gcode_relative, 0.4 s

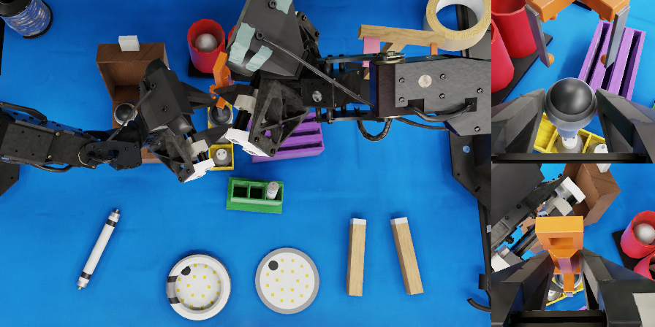R 40 25 263, 27 70 -66, 93 -37 -1, 17. L 38 32 137, 36 -79 -50, -91 -42 1, 35. Camera -145 21 757, 17 -4 -98, -1 -100 4

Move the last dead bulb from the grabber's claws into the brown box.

T1 G91 G1 X-19.3 Y-104.0 Z2.4 A-11.3 B4.8 C-24.8 S0.0
T2 G91 G1 X11.2 Y35.3 Z3.9 A-4.7 B5.4 C23.9 S0.0
